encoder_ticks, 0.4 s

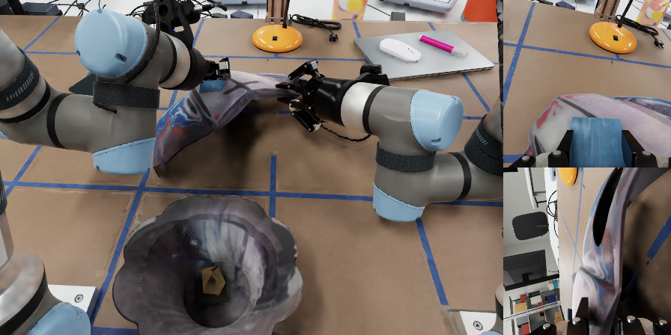R joints 99 -45 134 -246 -57 84, 507 -14 86, 67 66 -34, -33 -15 -93, 22. L joints -98 -115 -140 37 82 -13, 528 129 104, 76 -23 -60, -10 -96 25, 44. Camera -68 11 481, 68 5 -73, 6 -100 -1
3172,1533,3571,-748,1404,3003,22,929,740,459,2466,2982,1897,44

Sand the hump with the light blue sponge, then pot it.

3170,1534,3574,-744,1404,3002,0,966,726,420,2531,2939,1906,5
